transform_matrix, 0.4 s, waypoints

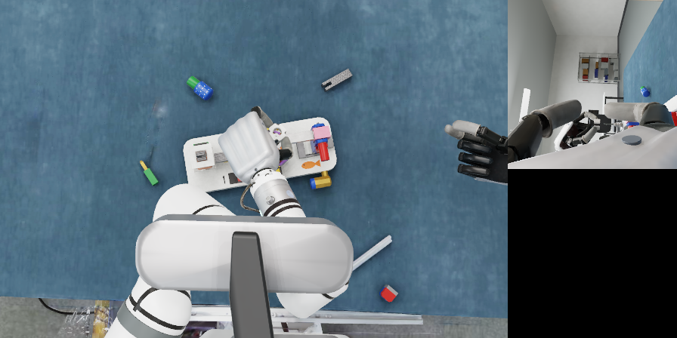R 418 -304 217, 62 78 5, 5 2 -100, 21, tips -1 95 122, -16 114 150, -14 79 81, -30 80 71, -46 83 61. L 403 3 217, 46 -53 -71, 76 65 0, 29, tips 0 90 125, 20 118 147, 18 80 82, 34 81 71, 54 79 71. Camera 199 41 1120, 15 0 -99, 1 -100 0
right matrix: 0.780 0.047 0.624 0.418 -0.625 0.023 0.780 -0.304 0.022 -0.999 0.047 0.217; gripper: 0.021; thumb: -0.001 0.095 0.122; index: -0.016 0.114 0.150; middle: -0.014 0.079 0.081; ring: -0.030 0.080 0.071; little: -0.046 0.083 0.061
left matrix: -0.463 0.761 0.455 0.403 0.542 0.649 -0.534 0.003 -0.701 0.000 -0.713 0.217; gripper: 0.029; thumb: 0.000 0.090 0.125; index: 0.020 0.118 0.147; middle: 0.018 0.080 0.082; ring: 0.034 0.081 0.071; little: 0.054 0.079 0.071

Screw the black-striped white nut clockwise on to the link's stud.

right gripper: 0.026
left matrix: -0.464 0.759 0.456 0.404 0.542 0.651 -0.531 0.003 -0.700 0.000 -0.714 0.201; gripper: 0.000; index: 0.020 0.117 0.147
